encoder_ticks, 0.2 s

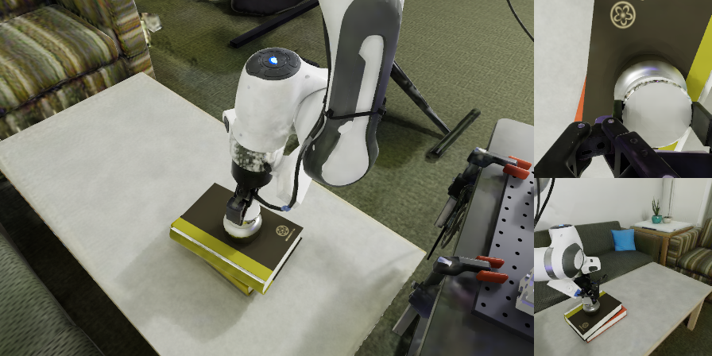R joints 6 57 -3 -118 -36 187 31, 533 84 165, 15 3 -99, -15 99 0, 64. Camera 254 452 771, 35 -57 -75, -85 -53 0
2116,2696,2012,711,1638,4170,2397,64

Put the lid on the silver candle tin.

2073,2731,2060,770,1635,4108,2372,24
